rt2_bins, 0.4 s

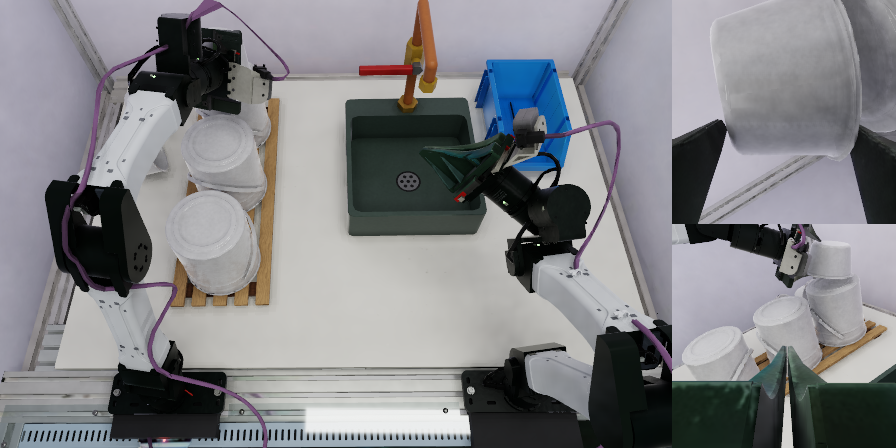R 292 -133 322, 54 78 33, 84 -48 -26, 0. L 554 244 249, 80 -21 -55, -53 15 -83, 78. Camera -171 1 943, 48 1 -88, 0 -100 -1

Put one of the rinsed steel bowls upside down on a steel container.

0 128 128 128 128 128 128 255 128 128 124 128 128 128 148
